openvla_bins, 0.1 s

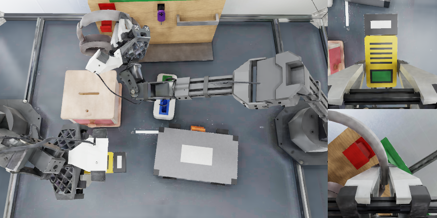R -114 -245 671, -25 -96 15, 58 -27 -77, 8. L -168 126 585, 33 27 90, 3 95 -30, 46. Camera 792, 1 -30 -96

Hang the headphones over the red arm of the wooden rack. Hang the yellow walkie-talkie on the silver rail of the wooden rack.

128 128 127 128 128 128 0 128 128 128 128 128 128 125
